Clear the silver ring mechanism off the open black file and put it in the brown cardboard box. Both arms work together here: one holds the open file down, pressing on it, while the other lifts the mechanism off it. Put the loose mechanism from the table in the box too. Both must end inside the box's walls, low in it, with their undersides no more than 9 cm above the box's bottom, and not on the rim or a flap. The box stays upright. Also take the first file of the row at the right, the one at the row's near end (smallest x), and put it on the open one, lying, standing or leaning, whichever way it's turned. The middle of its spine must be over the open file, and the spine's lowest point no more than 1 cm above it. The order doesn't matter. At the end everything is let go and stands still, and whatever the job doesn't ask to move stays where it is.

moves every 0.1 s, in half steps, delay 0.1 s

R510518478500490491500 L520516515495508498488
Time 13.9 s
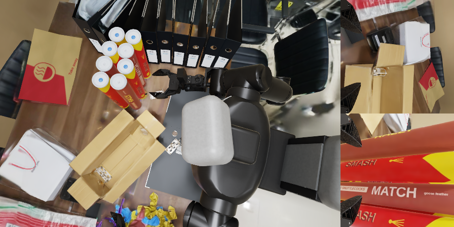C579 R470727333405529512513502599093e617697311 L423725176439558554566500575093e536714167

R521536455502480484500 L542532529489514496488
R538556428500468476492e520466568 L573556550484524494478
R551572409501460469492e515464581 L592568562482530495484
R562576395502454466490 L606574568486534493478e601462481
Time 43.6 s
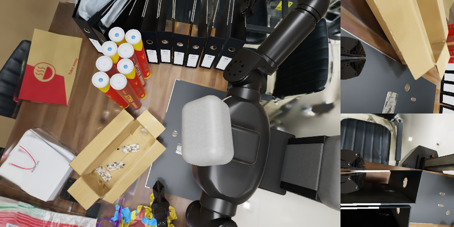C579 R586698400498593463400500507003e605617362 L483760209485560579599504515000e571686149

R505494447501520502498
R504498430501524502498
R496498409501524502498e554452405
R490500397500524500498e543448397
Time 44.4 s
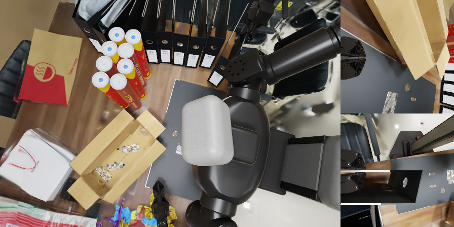C579 R581698369485593467408500540003e616598330 L483760209485560579599504515000e571686149

R434500403498524501498e462436425
R426500409497524499498e446434434
R423498417497522499498
R421500422499520498498
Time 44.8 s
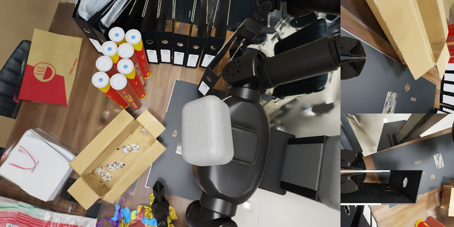C579 R567698351479593470417499556003e610587316 L483760209485560579599504515000e571686149

R422504434500516500498
R432510441497512499498
R449516455497508499498e457474497
R463520462e464480508
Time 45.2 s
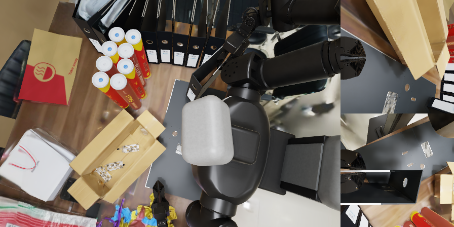C579 R553699339475593472425499566003e601580309 L483760209485560579599504515000e571686149

R479518472
R486514478
R491508489
R496502495
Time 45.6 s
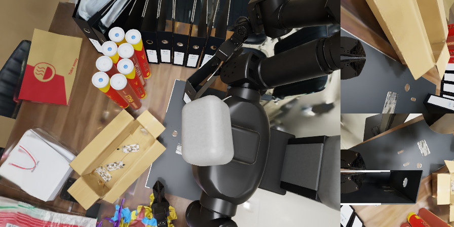C579 R548702334476593472425500566003e597577310 L483760209485560579599504515000e571686149

R498502496
R498502496
R498502496
R498502496
R498502496
R498502496
R498502496
R498502496
R498502496
R498500496
R498500496
R498502495498500501524
R498502495498500501524
R506478504498500501520
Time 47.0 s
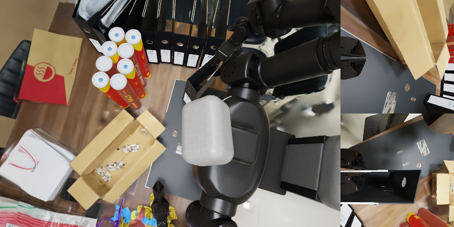C579 R548702334475593472425500566011e598578309 L483760209485560579599504515000e571686149

R515456513500500500508
R524436538504502498514
R511418548505500506512e659642448
R499426551505500511522
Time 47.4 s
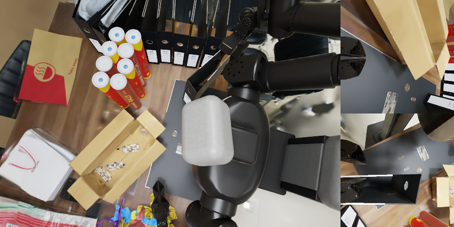C579 R552693336478593469425504566030e612588302 L483760209485560579599504515000e571686149

R506450552506502504517
R508478527502500499511
R505494511e511514506
Re512514503
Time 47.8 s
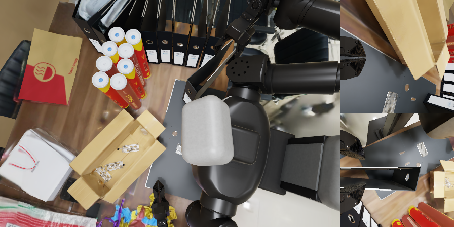C579 R553685343475593471425500566049e621597300 L483760209485560579599504515000e571686149

hold
hold
hold
hold
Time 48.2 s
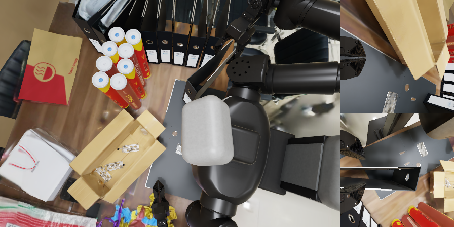C579 R553685343475593471425500566049e622599301 L483760209485560579599504515000e571686149

hold
hold
hold
hold
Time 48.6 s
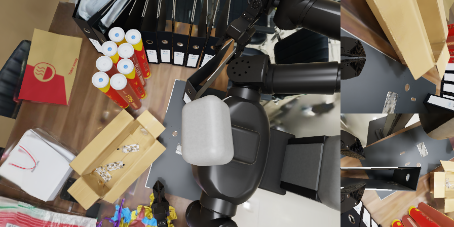C579 R553685343475593471425500566049e622599301 L483760209485560579599504515000e571686149

hold
hold
hold
hold
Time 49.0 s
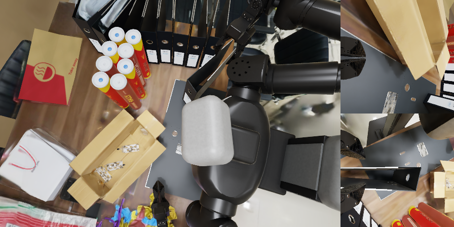C579 R553685343475593471425500566049e622599301 L483760209485560579599504515000e571686149

hold
hold
hold
hold
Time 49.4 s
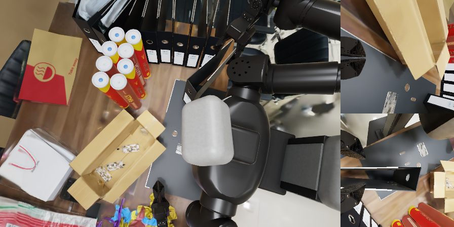C579 R553685343475593471425500566049e622599301 L483760209485560579599504515000e571686149

done
